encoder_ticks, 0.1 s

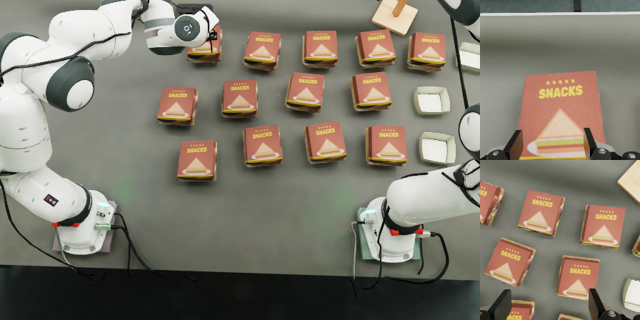R joints 5 -6 2 -101 2 102 -6, 550 -426 469, 11 6 -99, 25 -97 -3, 78. L joints -32 29 0 -107 55 156 -81, 637 154 160, 57 1 -82, 3 -100 0, 64. Camera -222 -20 1242, 33 1 -94, 3 -100 0
2107,1983,2076,897,2075,3211,1985,78,1688,2374,2042,828,2671,3826,1128,64

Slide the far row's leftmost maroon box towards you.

2120,1982,2086,840,2074,3291,1930,70,1707,2451,2033,931,2636,3810,1179,64
